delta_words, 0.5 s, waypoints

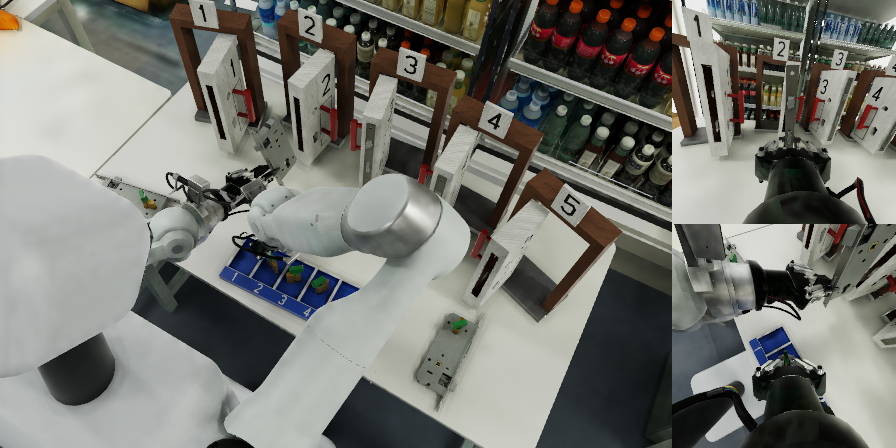R -149 1098 573, -17 95 25, 82 0 57, 9. L -147 1060 770, 60 31 74, 80 -11 -59, 20. Camera 1179, 0 86 51, 100 0 0

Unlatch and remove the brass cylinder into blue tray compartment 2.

R left 1 down 15 away 1 tipaway 0 close 9 L right 4 down 5 away 18 tipaway 3 ccw 1 tipleft 6 close 20
